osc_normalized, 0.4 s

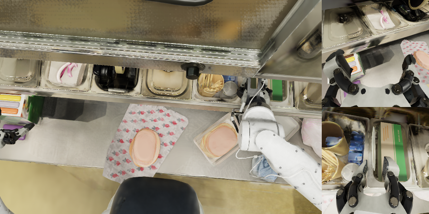R 518 -283 300, 84 -10 -53, 0 -98 18, 35. L 353 448 286, 88 -38 -29, -38 -92 4, 120. Camera 184 -18 1118, 26 2 -96, 8 -100 0

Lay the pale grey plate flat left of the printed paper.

[0.015, 0.021, -0.011, -0.006, -0.004, -0.006, 0.43, 0.000, 0.000, 0.000, 0.000, 0.000, 0.000, -1.00]
